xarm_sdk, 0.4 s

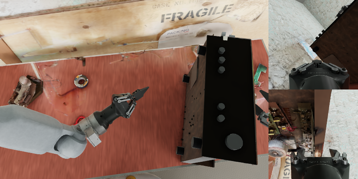R 373 -375 316, 76 65 1, -1 0 100, 74. L 426 -56 255, 55 -82 14, -58 -50 -64, 0. Camera 157 -4 914, 37 -2 -93, -1 -100 1
right.set_servo_cartesian([373.2, -374.5, 315.6, 89.6, 0.1, 130.7])
right.set_gripper_position(618)
left.set_servo_cartesian([425.9, -55.9, 254.7, -77.5, -49.2, -155.4])
left.set_gripper_position(0)

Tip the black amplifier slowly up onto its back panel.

right.set_servo_cartesian([344.4, -430.2, 326.0, 89.6, 0.0, 122.5])
right.set_gripper_position(624)
left.set_servo_cartesian([425.9, -55.8, 254.4, -77.5, -49.2, -155.4])
